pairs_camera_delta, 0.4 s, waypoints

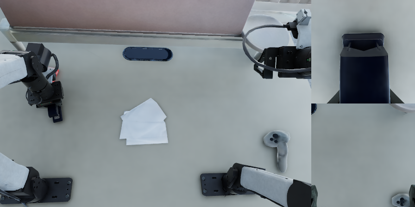R 308 -95 505, -10 -9 99, 100 -1 10, 98. L -364 2 716, -8 44 89, 95 -24 21, 31. Camera 703, 8 -39 -92

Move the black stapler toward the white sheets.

L: position x=+37 y=+2 z=-39 rotation rx=+0.4 ry=+10.7 rz=+23.7 grip=-31
